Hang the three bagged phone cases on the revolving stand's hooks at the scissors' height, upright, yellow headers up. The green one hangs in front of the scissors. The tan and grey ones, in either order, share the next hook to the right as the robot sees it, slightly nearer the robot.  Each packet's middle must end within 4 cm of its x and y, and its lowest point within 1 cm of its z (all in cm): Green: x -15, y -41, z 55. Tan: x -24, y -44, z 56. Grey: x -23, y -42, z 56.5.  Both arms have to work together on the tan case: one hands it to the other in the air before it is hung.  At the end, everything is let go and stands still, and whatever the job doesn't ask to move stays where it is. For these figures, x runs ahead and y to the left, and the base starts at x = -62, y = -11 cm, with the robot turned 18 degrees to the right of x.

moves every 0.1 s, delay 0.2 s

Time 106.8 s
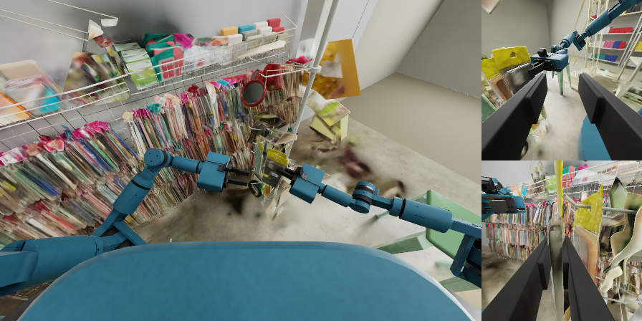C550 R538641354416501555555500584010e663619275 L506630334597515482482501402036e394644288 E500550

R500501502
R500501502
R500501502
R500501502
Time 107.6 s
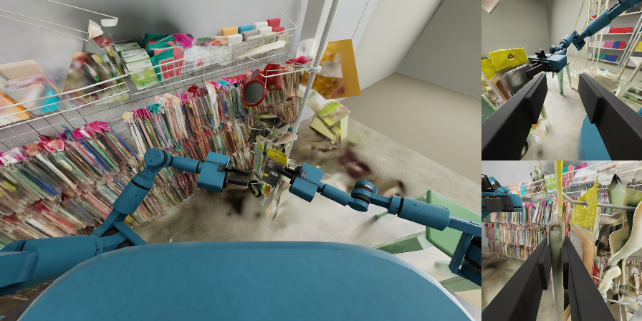C550 R539642356416501555555500584010e663618276 L506630334597515482482501402036e394644288 E500550

R500500502
R501500502
R500501502
R500501502
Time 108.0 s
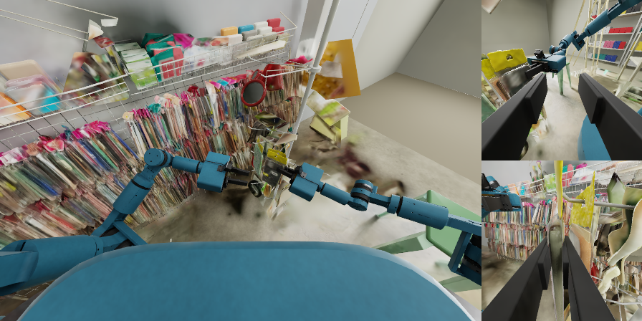C550 R539642357416501555555500584010e663618277 L506630334597515482482501402036e394644288 E500550

R500501502
R500501502
R500501502
R500501502
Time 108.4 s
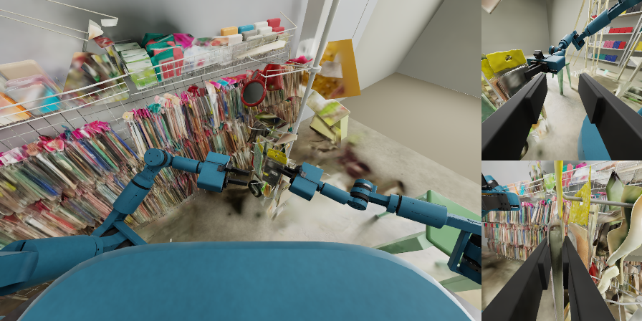C550 R539643358416501555555500584010e662618278 L506630334597515482482501402036e394644288 E500550

R501500503
R500500502
R500501502
R500501502
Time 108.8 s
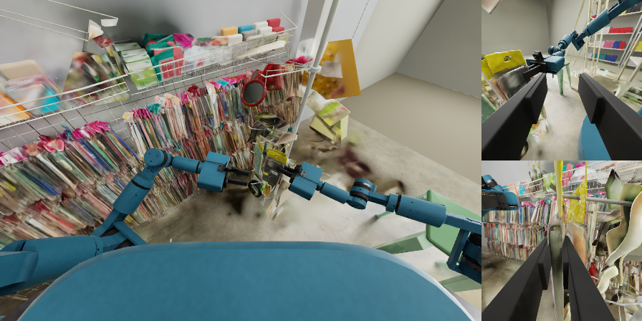C550 R539643359416501555555500584010e662617278 L506630334597515482482501402036e394644288 E500550

R500501502
R501501502
R501501502
R501501502
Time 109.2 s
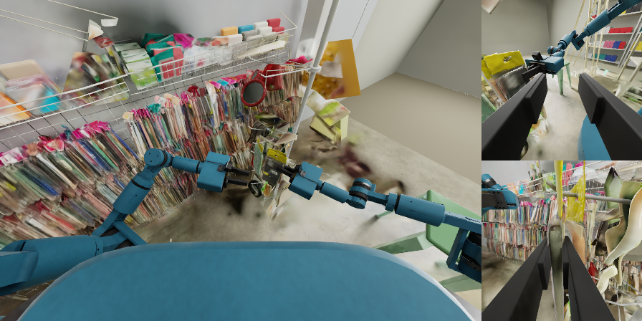C550 R539644359416501555555500584010e662617279 L506630334597515482482501402036e394644288 E500550

R501501502
hold
hold
hold
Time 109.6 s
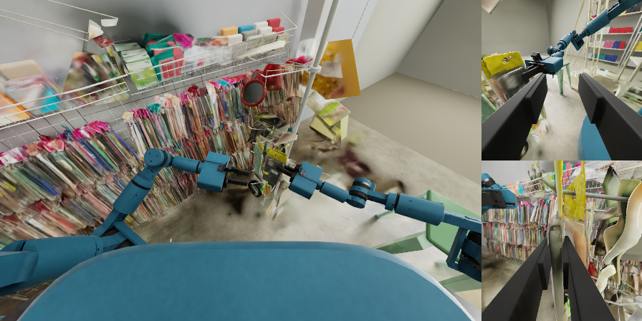C550 R540644360416501555555500584010e662617279 L506630334597515482482501402036e394644288 E500550

hold
R499500499500501500514
R499500498500501500510
hold
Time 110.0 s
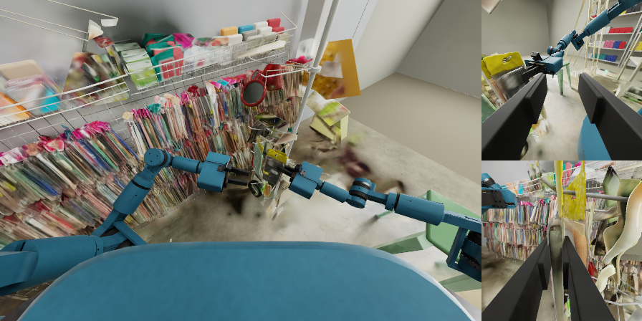C550 R540644360417501555555499583015e662617279 L506630334597515482482501402036e394644288 E500550

hold
R505500497
R509500494
R510500493
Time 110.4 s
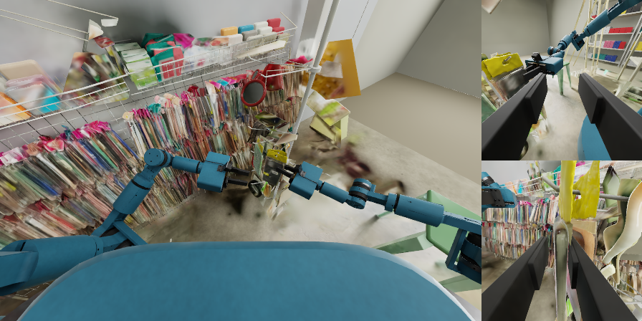C550 R540644359417501555555500583020e662618278 L506630334597515482482501402036e394644288 E500550

R507500495
R507500496
R507500496
R507500496
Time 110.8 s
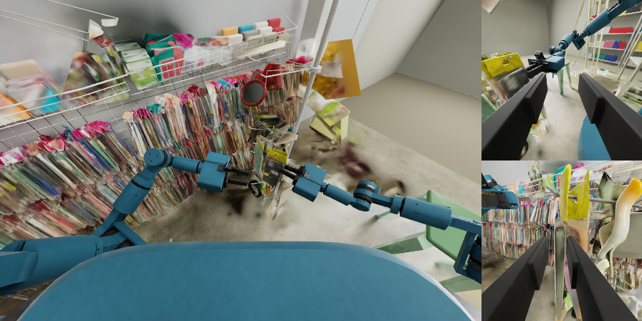C550 R543644357417501556556500583020e665616276 L506630334597515482482501402036e394644288 E500550

R506500495
R506500496
R505500497
R505500497
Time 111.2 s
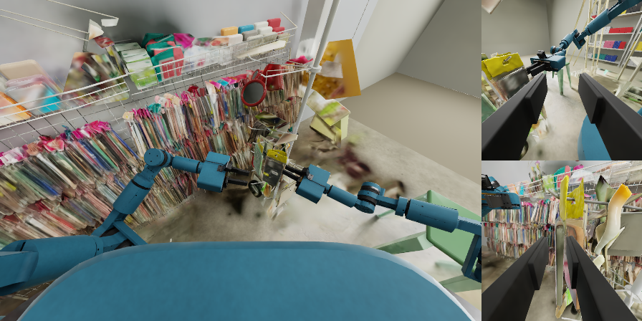C550 R546644355417501556556500583020e667615274 L506630334597515482482501402036e394644288 E500550

R505500497
R503500498
R502500499
R503500498
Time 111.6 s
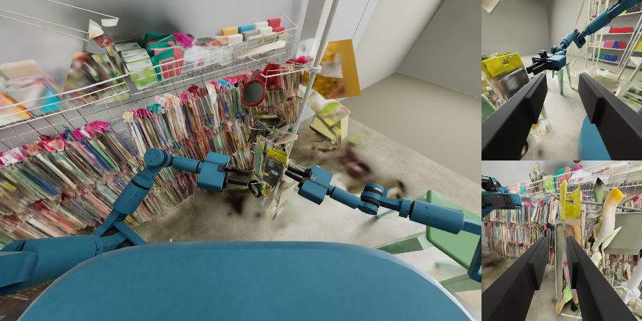C550 R548644354417501556556500583020e668614273 L506630334597515482482501402036e394644288 E500550

R503500498
R502499498
R503499498
R503500499
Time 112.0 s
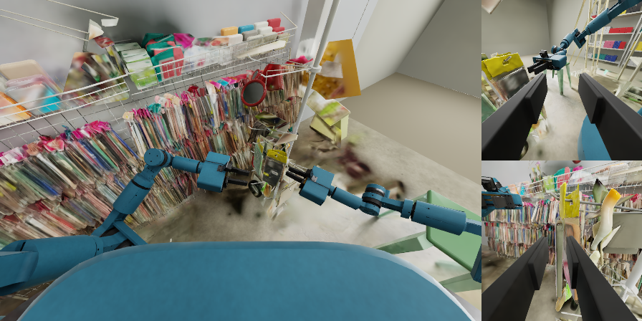C550 R549644354417501556556500583020e669614272 L506630334597515482482501402036e394644288 E500550

R502500499
R502500498
R502500499
R502500499
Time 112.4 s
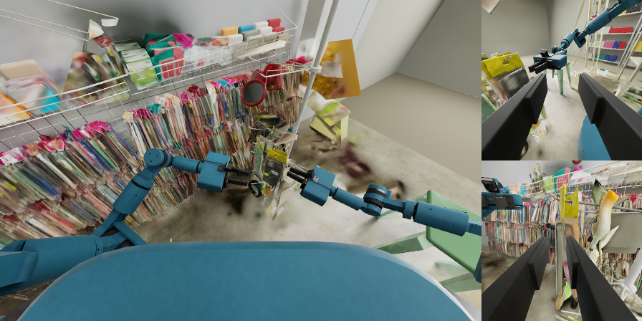C550 R550644353417501556556500583020e670613271 L506630334597515482482501402036e394644288 E500550

R502500498
R502499499
R502499499
R502500499
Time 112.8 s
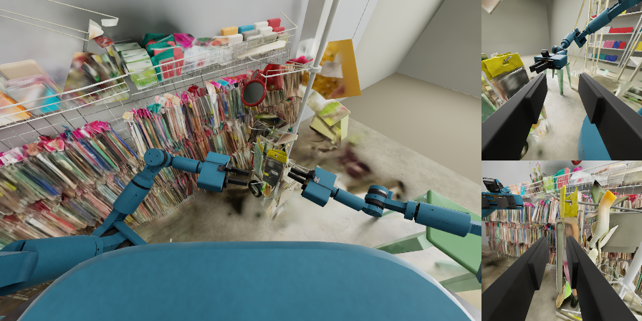C550 R551644352417501556556500583020e670613270 L506630334597515482482501402036e394644288 E500550

R502500499
R501500499
hold
hold
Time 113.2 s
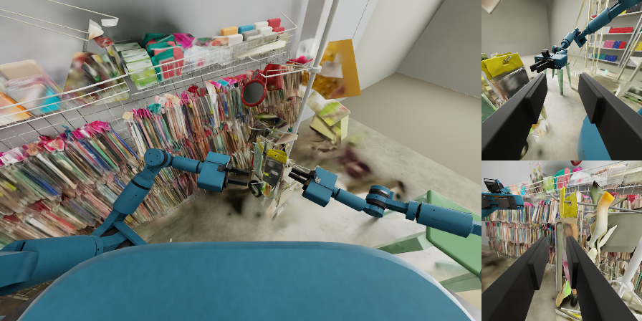C550 R551644352417501556556500583020e671613270 L506630334597515482482501402036e394644288 E500550

hold
hold
hold
hold
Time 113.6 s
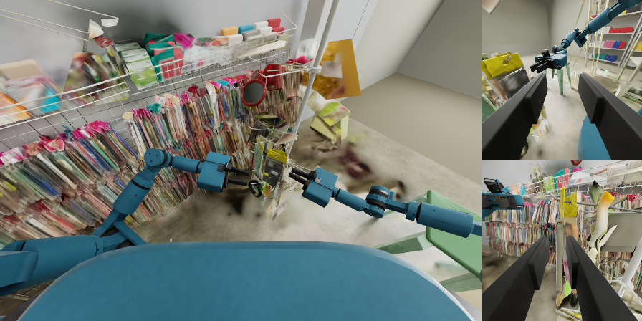C550 R551644352417501556556500583020e671613270 L506630334597515482482501402036e394644288 E500550

hold
hold
hold
hold
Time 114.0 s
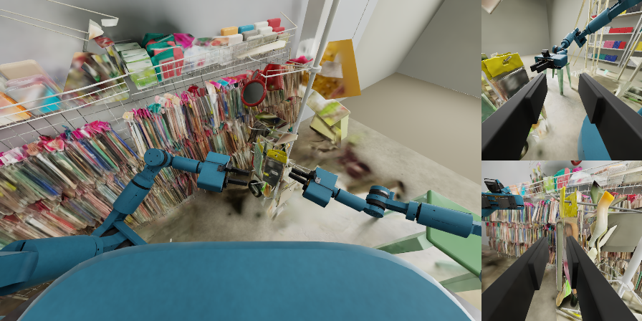C550 R551644352417501556556500583020e671613270 L506630334597515482482501402036e394644288 E500550

hold
hold
hold
hold
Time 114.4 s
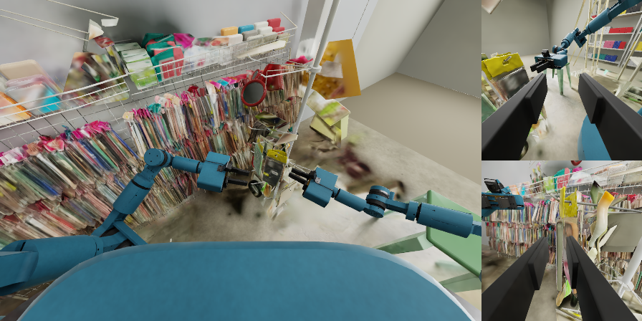C550 R551644352417501556556500583020e671613270 L506630334597515482482501402036e394644288 E500550

done
